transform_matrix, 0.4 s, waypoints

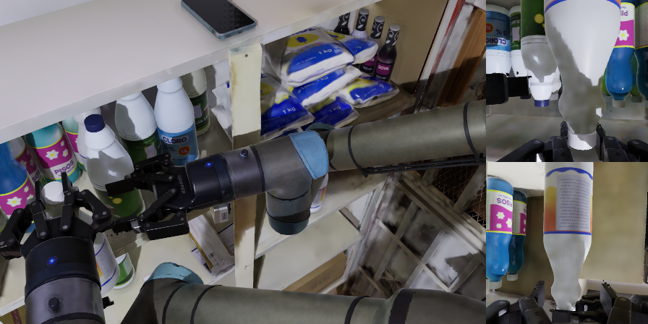R 431 403 206, 27 96 -7, -96 27 0, 65. L 463 465 261, 98 -19 -5, 19 98 0, 30. Camera 20 443 712, 57 -36 -74, -54 -84 0
right matrix: -0.015 -0.962 0.272 0.431 -0.069 0.272 0.960 0.403 -0.997 -0.005 -0.071 0.206; gripper: 0.065
left matrix: -0.048 0.188 0.981 0.463 0.012 0.982 -0.188 0.465 -0.999 0.003 -0.049 0.261; gripper: 0.030

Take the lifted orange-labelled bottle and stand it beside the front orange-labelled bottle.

right matrix: -0.018 -0.963 0.269 0.435 -0.071 0.270 0.960 0.418 -0.997 -0.001 -0.073 0.205; gripper: 0.066
left matrix: -0.052 0.206 0.977 0.456 0.006 0.978 -0.206 0.453 -0.999 -0.005 -0.052 0.259; gripper: 0.000
